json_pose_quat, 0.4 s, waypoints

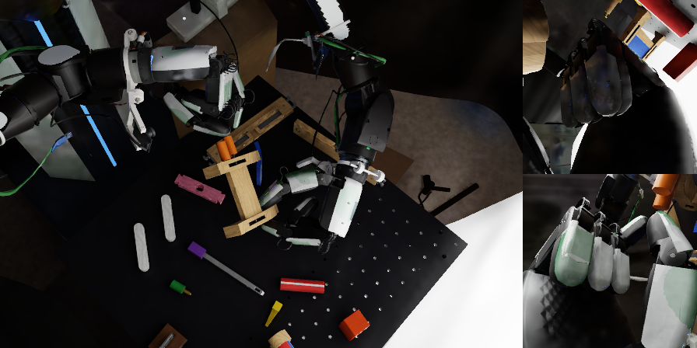R 346 55 203, 48 29 -83, -44 -74 -51, 0, tips 39 83 66, 39 59 69, 24 75 5, 40 72 -8, 55 70 -20. L 460 11 126, -53 -82 22, 74 -58 -35, 14, tips 17 -92 80, 18 -50 80, 14 -73 18, 31 -73 7, 48 -74 -3. Camera 647 -201 913, -28 30 -91, 73 68 0
{"right": {"position": [0.346, 0.055, 0.203], "rotation": [0.217, -0.914, 0.284, -0.193], "gripper": 0.000, "thumb": [0.039, 0.083, 0.066], "index": [0.039, 0.059, 0.069], "middle": [0.024, 0.075, 0.005], "ring": [0.040, 0.072, -0.008], "little": [0.055, 0.070, -0.020]}, "left": {"position": [0.460, 0.011, 0.126], "rotation": [0.242, 0.486, 0.392, -0.743], "gripper": 0.014, "thumb": [0.017, -0.092, 0.080], "index": [0.018, -0.050, 0.080], "middle": [0.014, -0.073, 0.018], "ring": [0.031, -0.073, 0.007], "little": [0.048, -0.074, -0.003]}}

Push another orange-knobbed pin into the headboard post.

{"right": {"position": [0.357, 0.049, 0.202], "rotation": [0.215, -0.912, 0.287, -0.198]}, "left": {"position": [0.459, 0.010, 0.126], "rotation": [0.243, 0.486, 0.391, -0.743], "gripper": 0.000, "thumb": [0.017, -0.093, 0.080]}}
